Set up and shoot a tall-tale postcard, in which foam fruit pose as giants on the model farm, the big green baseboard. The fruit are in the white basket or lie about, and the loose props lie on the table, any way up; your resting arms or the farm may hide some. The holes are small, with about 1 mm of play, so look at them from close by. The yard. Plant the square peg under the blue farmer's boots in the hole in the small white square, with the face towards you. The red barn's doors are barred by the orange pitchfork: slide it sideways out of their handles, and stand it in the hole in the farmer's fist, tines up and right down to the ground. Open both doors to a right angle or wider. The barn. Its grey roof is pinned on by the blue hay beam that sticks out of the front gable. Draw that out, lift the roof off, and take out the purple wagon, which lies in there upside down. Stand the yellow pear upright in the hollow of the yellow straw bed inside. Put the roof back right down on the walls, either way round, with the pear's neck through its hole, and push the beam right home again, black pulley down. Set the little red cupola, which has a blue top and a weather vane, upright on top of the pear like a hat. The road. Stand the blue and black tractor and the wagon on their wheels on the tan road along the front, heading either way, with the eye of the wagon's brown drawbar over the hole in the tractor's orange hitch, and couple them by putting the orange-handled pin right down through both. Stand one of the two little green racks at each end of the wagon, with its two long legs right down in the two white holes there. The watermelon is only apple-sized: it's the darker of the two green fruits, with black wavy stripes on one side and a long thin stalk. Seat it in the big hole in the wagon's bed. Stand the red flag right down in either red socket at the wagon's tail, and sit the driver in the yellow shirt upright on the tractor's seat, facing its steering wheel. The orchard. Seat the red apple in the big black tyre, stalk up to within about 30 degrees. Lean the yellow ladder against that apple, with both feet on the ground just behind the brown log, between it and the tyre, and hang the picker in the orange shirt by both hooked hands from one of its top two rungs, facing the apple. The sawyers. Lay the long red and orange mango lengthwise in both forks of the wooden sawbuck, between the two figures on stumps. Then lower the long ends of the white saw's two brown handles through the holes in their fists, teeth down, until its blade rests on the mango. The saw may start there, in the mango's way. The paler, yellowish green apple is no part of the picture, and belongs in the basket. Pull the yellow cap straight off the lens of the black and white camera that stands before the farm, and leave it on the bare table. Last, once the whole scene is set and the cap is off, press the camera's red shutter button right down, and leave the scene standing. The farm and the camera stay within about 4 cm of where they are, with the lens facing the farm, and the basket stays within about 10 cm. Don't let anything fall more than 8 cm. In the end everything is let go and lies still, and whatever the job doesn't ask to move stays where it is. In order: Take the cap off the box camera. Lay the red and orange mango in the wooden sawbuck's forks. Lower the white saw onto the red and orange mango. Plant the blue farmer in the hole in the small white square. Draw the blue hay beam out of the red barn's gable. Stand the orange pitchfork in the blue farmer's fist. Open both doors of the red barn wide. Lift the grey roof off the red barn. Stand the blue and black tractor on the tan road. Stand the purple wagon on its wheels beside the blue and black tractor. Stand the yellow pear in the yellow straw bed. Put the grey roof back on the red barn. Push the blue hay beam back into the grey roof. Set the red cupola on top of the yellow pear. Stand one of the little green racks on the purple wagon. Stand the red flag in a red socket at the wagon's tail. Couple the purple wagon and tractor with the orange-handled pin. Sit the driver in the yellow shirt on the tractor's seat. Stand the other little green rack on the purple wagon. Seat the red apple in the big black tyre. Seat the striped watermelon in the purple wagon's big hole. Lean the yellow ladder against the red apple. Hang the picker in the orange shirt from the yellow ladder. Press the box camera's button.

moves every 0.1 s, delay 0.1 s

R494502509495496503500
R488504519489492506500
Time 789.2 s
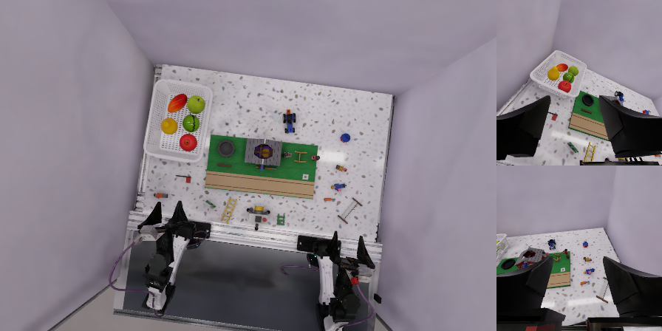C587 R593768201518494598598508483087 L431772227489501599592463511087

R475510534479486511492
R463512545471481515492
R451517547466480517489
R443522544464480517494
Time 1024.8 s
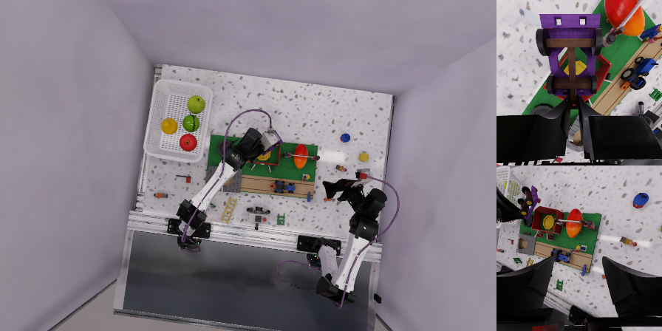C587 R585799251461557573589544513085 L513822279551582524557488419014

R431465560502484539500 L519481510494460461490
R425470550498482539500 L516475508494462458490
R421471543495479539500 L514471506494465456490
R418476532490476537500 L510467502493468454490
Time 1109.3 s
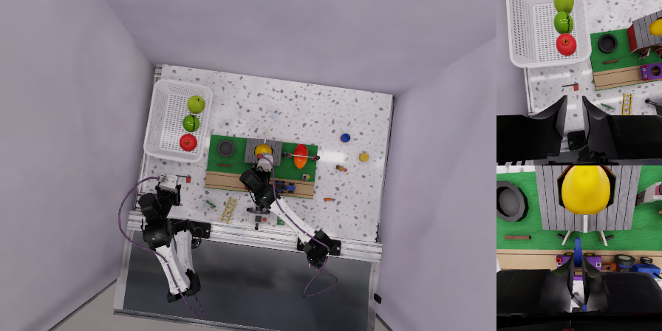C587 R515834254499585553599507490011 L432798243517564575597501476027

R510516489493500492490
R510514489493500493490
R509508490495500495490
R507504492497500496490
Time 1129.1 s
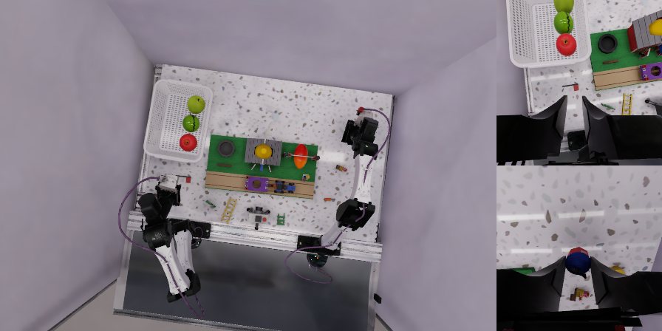C587 R616840298507589546599500485041 L432798243517564575597501476027

R439468516503489500490
R428463515504487500490
R425458511504487500490
R427457504504487501490
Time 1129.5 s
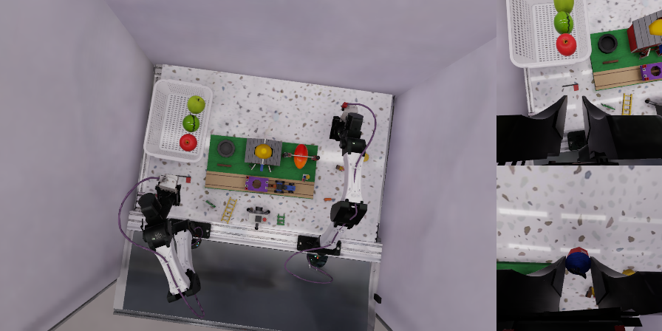C587 R598833302501587549600500498041 L432798243517564575597501476027

R430456498504488501490
R431455493504489501490
R430452489505489501490
R429449485505488501490
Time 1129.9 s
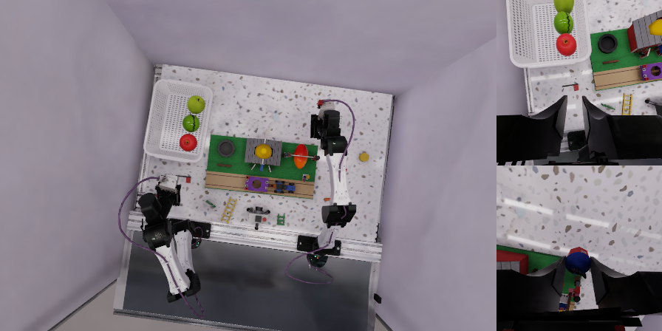C587 R575824304493586550599501513041 L432798243517564575597501476027

R430447481506488502490
R432448475505488502490
R434452470504488502490
R434466464501488501490
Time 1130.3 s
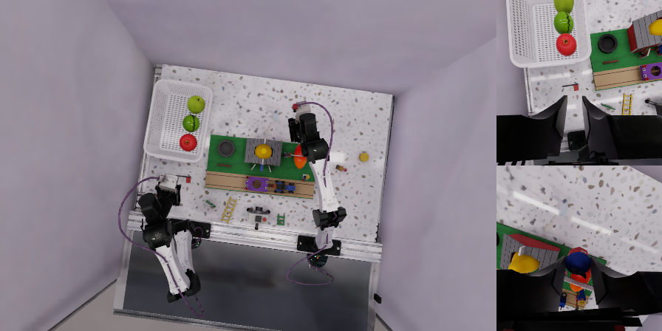C587 R551813299484584552596501528041 L432798243517564575597501476027

R433479461498487500490
R440494460494488498490
R446502462493489497490
R460511470493492496490
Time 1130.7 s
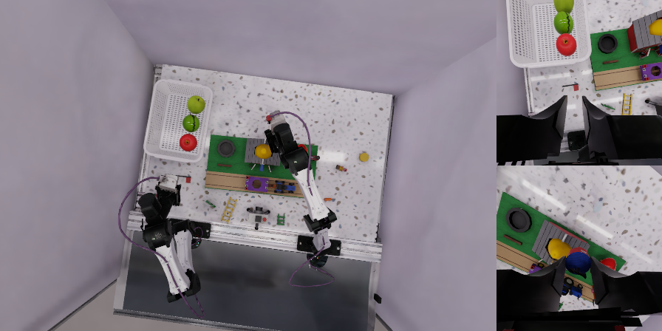C587 R529807288475584548590502543041 L432798243517564575597501476027

R470523476491495495490
R484529485492498495490
R493528492494500497490
R499522497497501498490
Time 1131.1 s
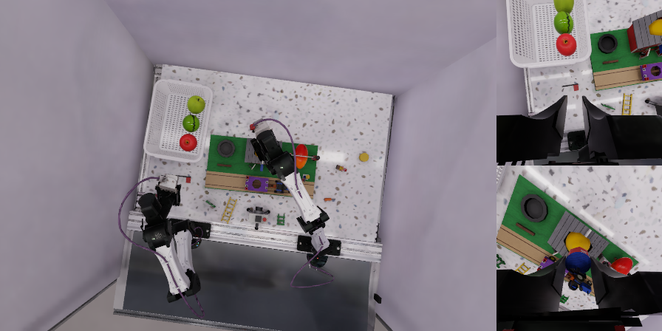C587 R519811281475588541587502550041 L432798243517564575597501476027

R500518500
R498503503
R497494505504501502490
R497490504505501502490
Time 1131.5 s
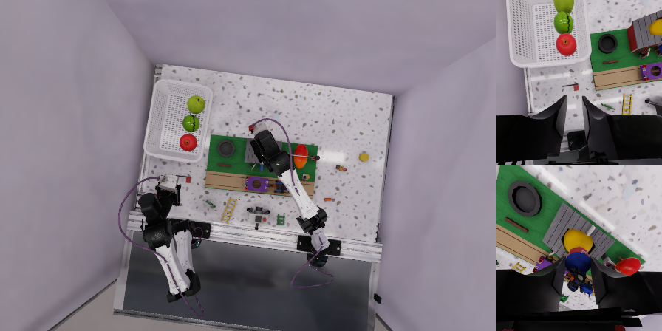C587 R520819279478591536587502549041 L432798243517564575597501476027

R498490503504501502490
R499490502503501502490
R499490501503500502490
R499490501503500501490
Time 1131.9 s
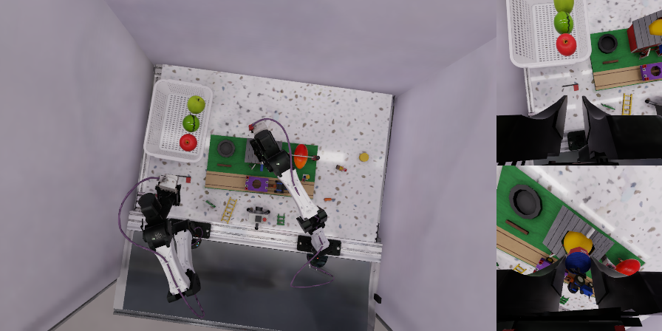C587 R520818280477590537587502549041 L432798243517564575597501476027

R499491500
R500494500
hold
R499502500
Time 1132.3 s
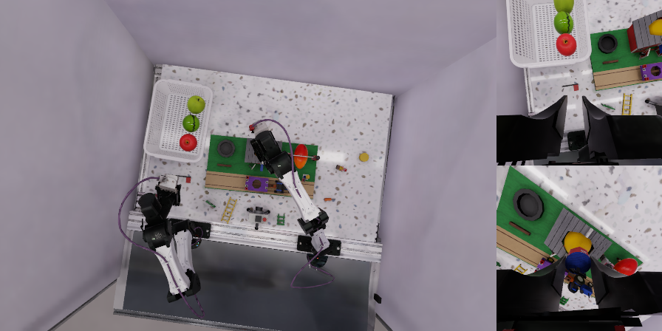C587 R520816280476589540587502549041 L432798243517564575597501476027

R499503500
R499503499
R499503500
R499503500
R500503500
R500503500
R500502500
R500503500
R500508500
R500513500
R500512499
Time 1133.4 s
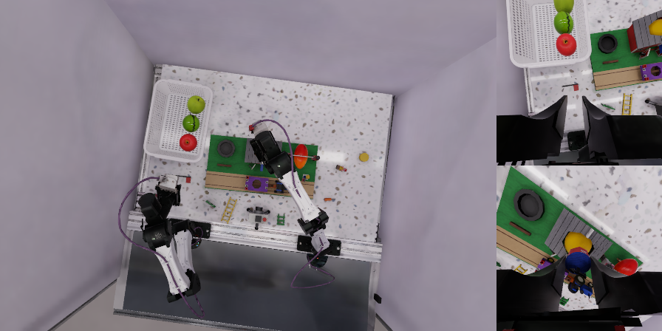C587 R519817280477589539587501549041 L432798243517564575597501476027

R499507500
R498500502503500502490
R498497502503500502490
R499495501503501502490
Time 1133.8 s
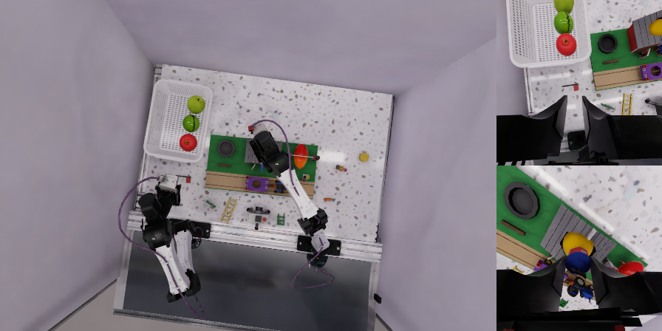C587 R520823280478590537587501549041 L432798243517564575597501476027

R498493501503501502490
R499494500503500502490
R499495500
R500495500
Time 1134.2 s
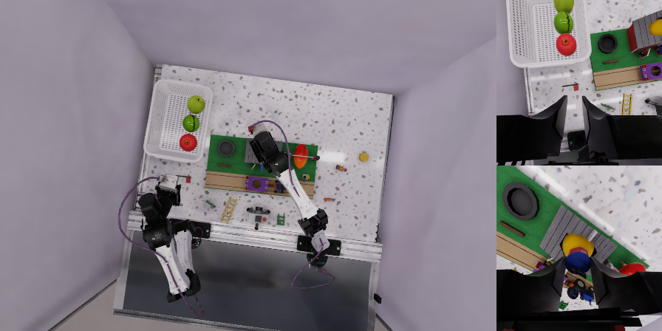C587 R519824280478590538587501549041 L432798243517564575597501476027

R500497500
R500499500
R500501499
hold
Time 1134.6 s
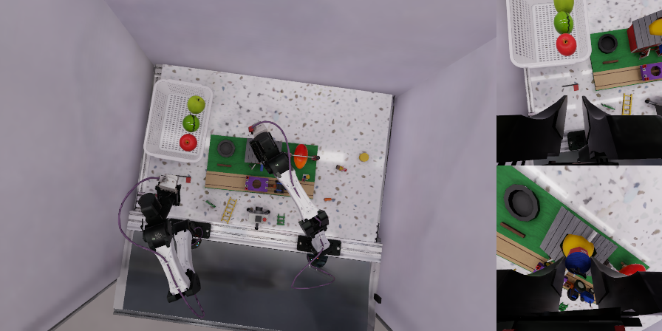C587 R519824280477589539587501549041 L432798243517564575597501476027

hold
hold
R501501498
R501501498
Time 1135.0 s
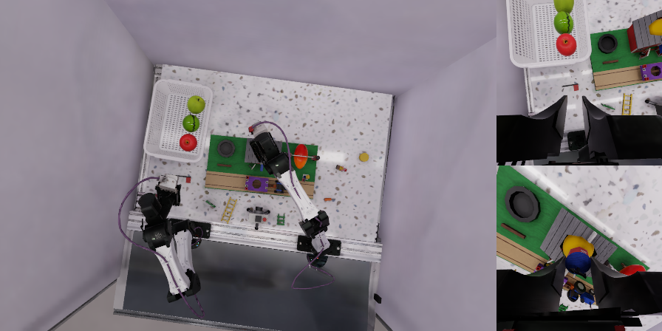C587 R519824280476588540587501549041 L432798243517564575597501476027

R501501498
R501501498
hold
hold
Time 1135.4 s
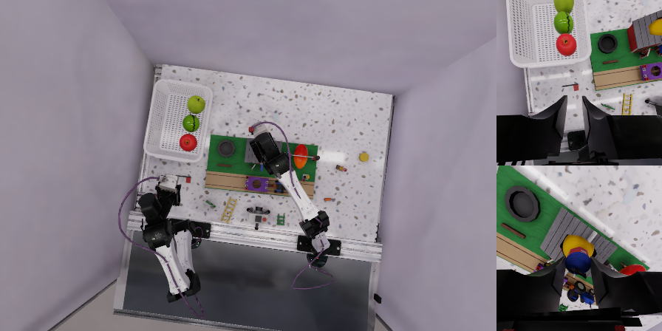C587 R519824280476588540587501549041 L432798243517564575597501476027

hold
R500501499499500500514
R501501499499500500514
R501501499499500500512
hold
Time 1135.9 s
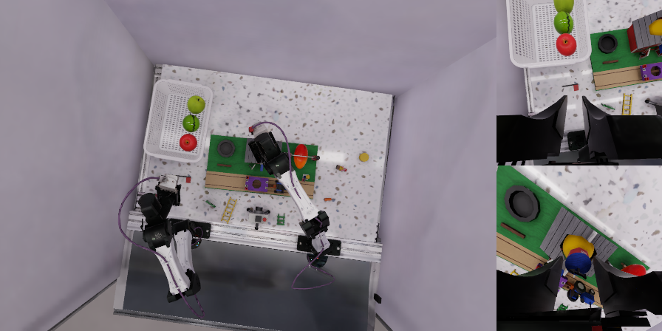C587 R519824280476589540587501549053 L432798243517564575597501476027

hold
hold
hold
R500490501501500501500
R500481501502500501500
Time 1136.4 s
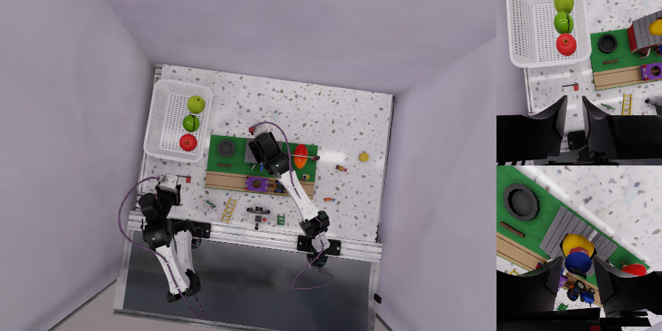C587 R520824280477589539587501549053 L432798243517564575597501476027

R502473498
R503466496
R504468494502500501500
R505471492
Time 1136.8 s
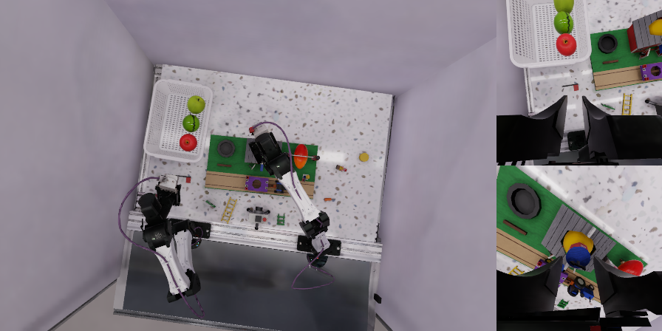C587 R520820279477589539587501549053 L432798243517564575597501476027

R503471494
R502474496
R501477498
R500481500503500502500
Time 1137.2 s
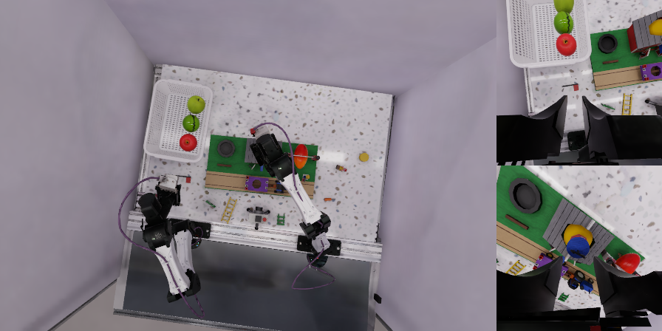C587 R521817276478590538587501549053 L432798243517564575597501476027

R499483501503500502500
R499483502503500502500
R498484503504500502500
R498486503503500502500
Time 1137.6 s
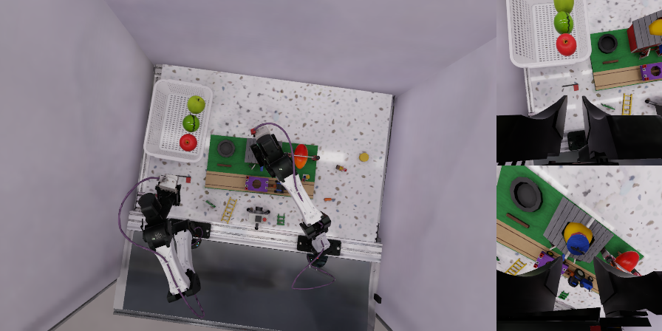C587 R522815276478590537587501549053 L432798243517564575597501476027

R499490502503500501500
R499492502
R500495501
R499497501
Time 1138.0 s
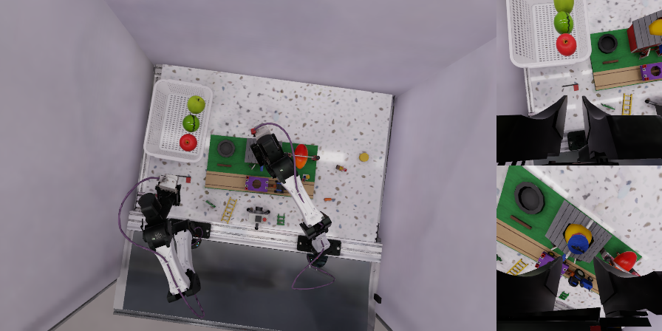C587 R521813276477589539587501549053 L432798243517564575597501476027

R499498500
hold
hold
hold
hold
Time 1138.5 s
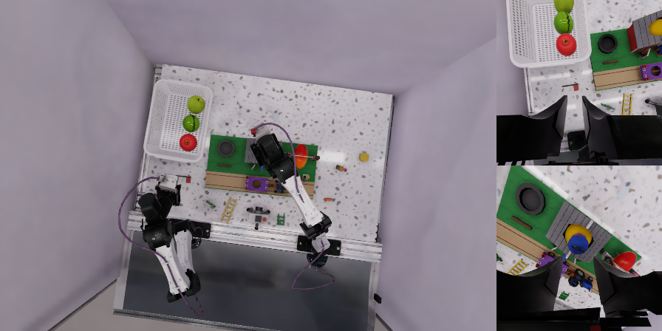C587 R521812277477589540587501549053 L432798243517564575597501476027

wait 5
R504489495 L503508498495497495500
R507477489 L506515497490494491500
R526463485500502501500 L512528494480488483500
R544451483501504502500 L516540491471484477500
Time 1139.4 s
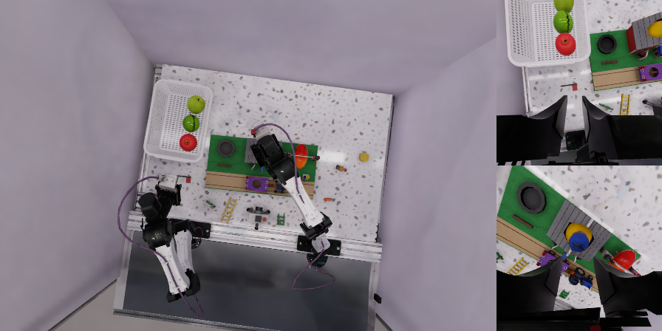C587 R522810275476589540587501549053 L433799243518565574598497478027

R567455483501507503500 L519548485464478475507
R582463487501509504500 L521550480460474474507
R588478484500509503500 L522547475458472477506
R584491480499507503500 L522543472458470480500
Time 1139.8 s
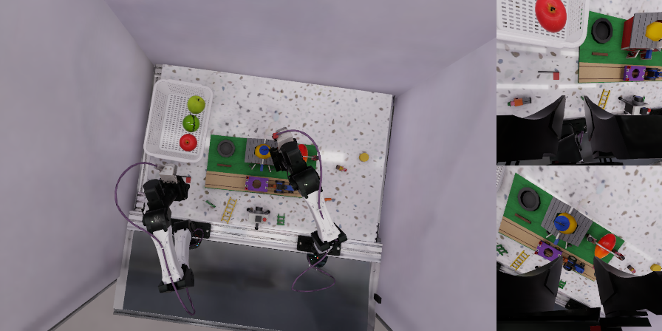C587 R541792271476585548592503540053 L438810242525580555596471499034

R575499474500505503500 L521540470457468484500
R571499471502504504500 L521538467455468486500
R567499466505505504500 L519535465454467490500
R564499463508505504500 L517531464454466494500
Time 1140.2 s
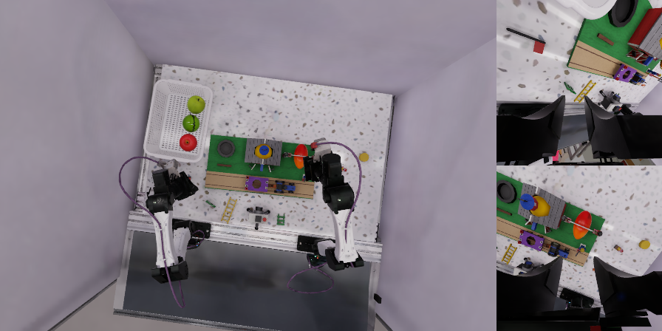C587 R568788261480584551596505528053 L445822236529592526585462537035

R557506456509506503500 L516527463455468498500
R553511453510506502500 L514524462457469501500
R544519452510506501500 L511522465462474504500
R538524453511506500500 L509520467467478505500
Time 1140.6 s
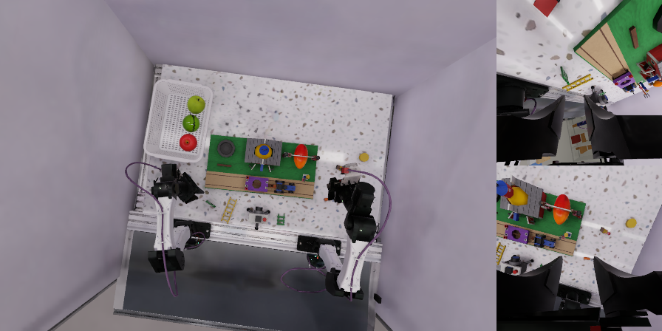C587 R588788243487577562599505514053 L450830230530595499568479570035

R527527462510504499500 L507520473476485505500
R520527471509502499500 L505520477483490504500
R513523484507500499500 L503517481489494503500
R510522492505499499500 L501514486493496502500
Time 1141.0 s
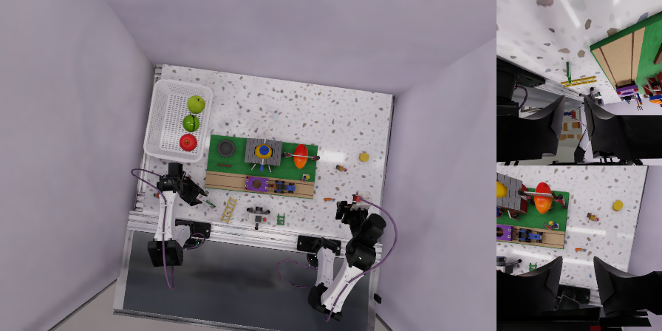C587 R598794226497570571600502502053 L453835226529594485558495581035

R507518498503498500500 L500509488494498502500
R505515501502497501500 L500506489494498502500
R504511505501497501500 L499504488494499502500
R503509507500496502500 L499503487494499502500
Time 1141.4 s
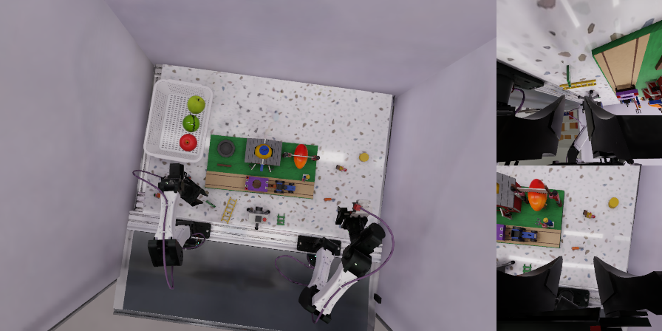C587 R599797222500567574600500500053 L453837226529595486556495582035

R502509508499496502500 L499503486493500501500
R502509508499496502500 L499503486493500501500
R502509508499497502500 L499502487494500501500
R502509508498497503500 L499500489495500501500
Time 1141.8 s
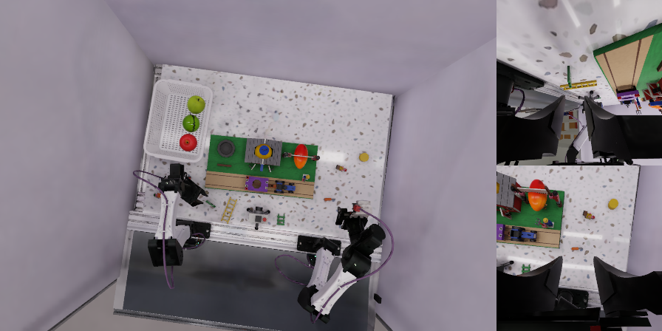C587 R599797222500566575600499501053 L453838225529594484556497583035

R502507506499498502500 L500499492496500501500
R502505505 L500499495
R501503503 L500499498
hold
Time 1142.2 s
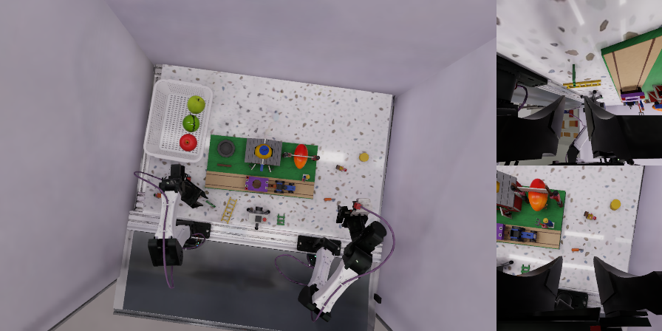C587 R600799224497567575600500503053 L453838222528594480556500583035

hold
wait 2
L502508499
L503516498499501500500
L503516498
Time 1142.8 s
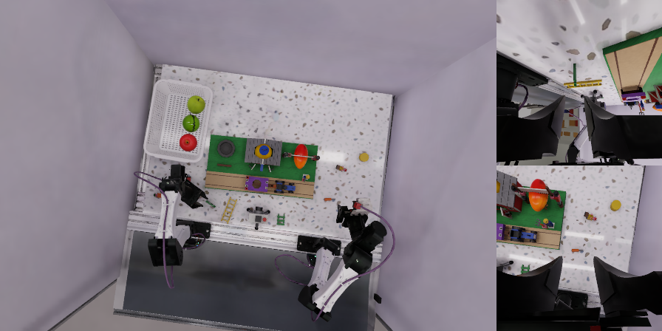C587 R600799224497566575600500504053 L453839222528594479556502583035

L503518501
L503517505504500500500
L504518505504500500500
L504516505504500500500
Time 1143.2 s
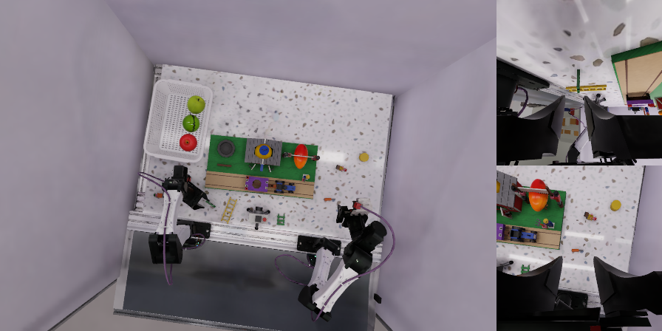C587 R600799224497566575600500504053 L454843219528593476557504582035

L503514507504500500500
L503513507504500499500
L503510506503500499500
L503510505
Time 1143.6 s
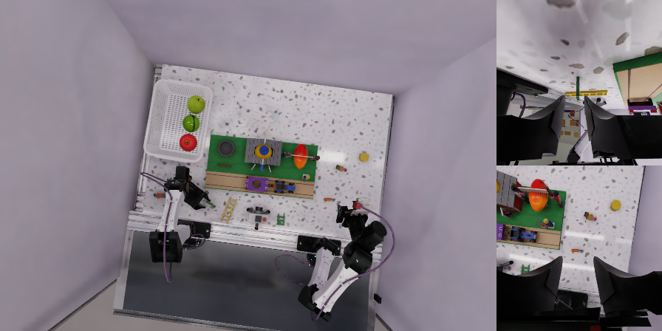C587 R600799224497566575600500504053 L454847219527593477557504582035

L504510505
L503509505503500499500
L503506505503499499500
L502504505503499499500
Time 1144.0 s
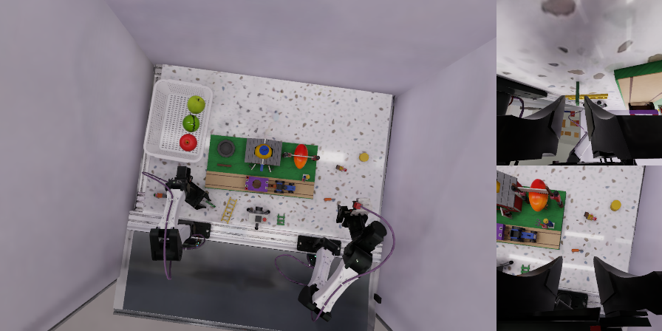C587 R600799224497566575600500504053 L455850219527593477557504582035

L502502505503500499500
L502502504
L502501504
L502501503
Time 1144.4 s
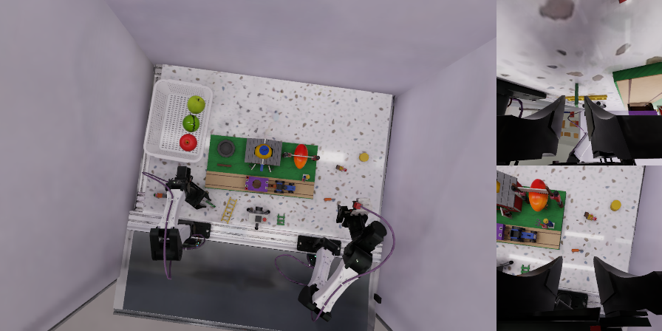C587 R600799224497566575600500504053 L455850220527594478557503582035

L502500502
L502500501
hold
hold
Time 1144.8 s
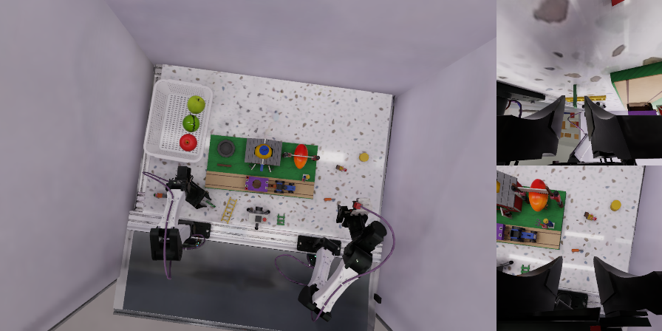C587 R600799224497566575600500504053 L455851220527594479557502582035

hold
hold
L500499500500499500465
L500499500500499500465
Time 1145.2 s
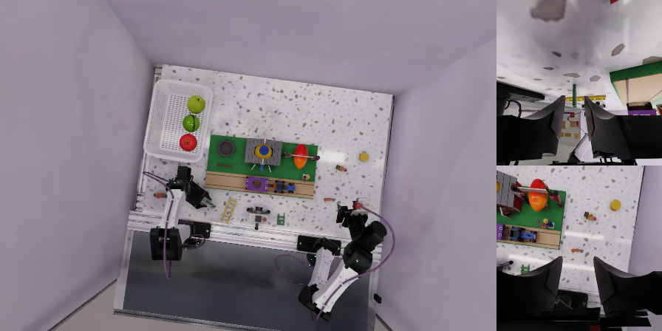C587 R600799224497566575600500504053 L455851220528594479557502582029

L500499500500500500478
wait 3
L499491499
L499482499
L499473499
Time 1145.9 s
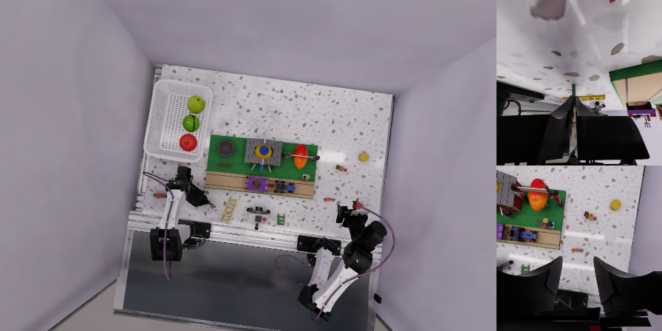C587 R600799224497567575600500504053 L455850220528594479557502582005

L499468502
L499470504
L499474502
L499480500
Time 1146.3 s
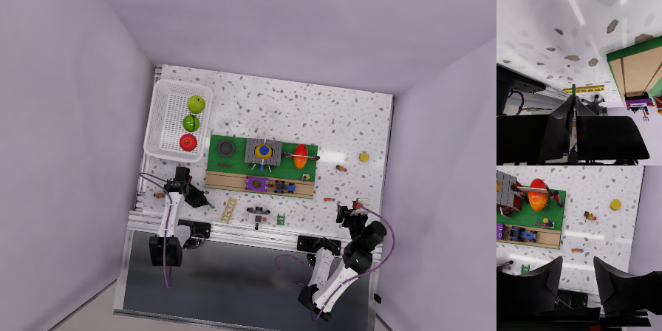C587 R600799224497567575600500504053 L455843220528594480557501582005

L499483501
L499487502
L499490503
L499492504
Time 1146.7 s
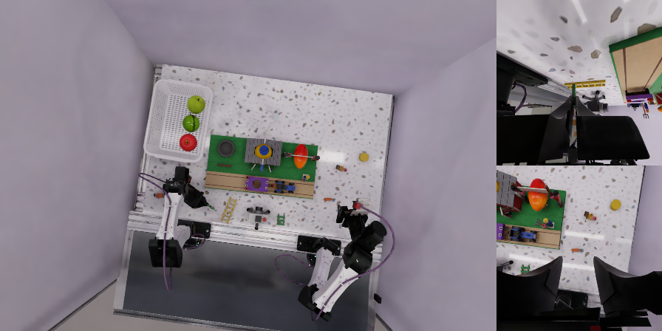C587 R600799224497567575600500504053 L455840219528593478557503582005

L499493505
L499494506
L499495506
L499497503
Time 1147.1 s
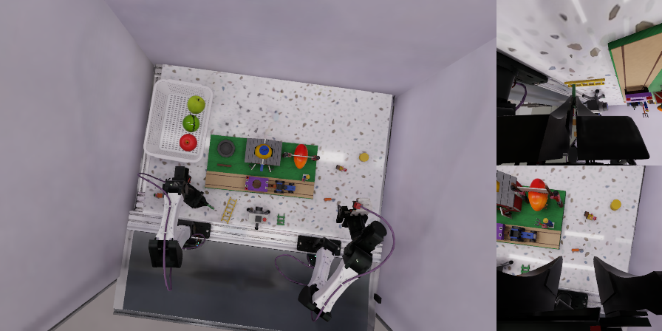C587 R600799224497567575600500504053 L455839220528594478557502582005

hold
hold
hold
hold
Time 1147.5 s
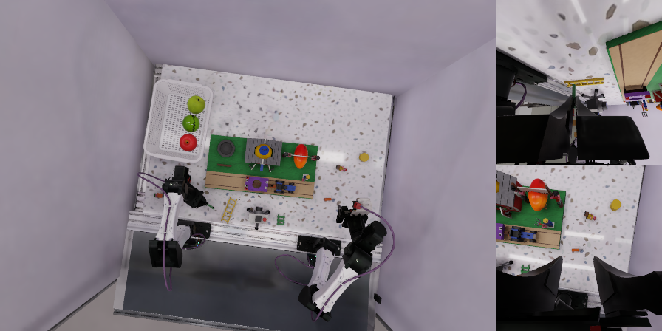C587 R600799224497567575600500504053 L455838220528594478557502582005

hold
L499490507505505504497
L498479514510510507497
L498457523519517512497
L499442526525523517497
L502441523529526520497
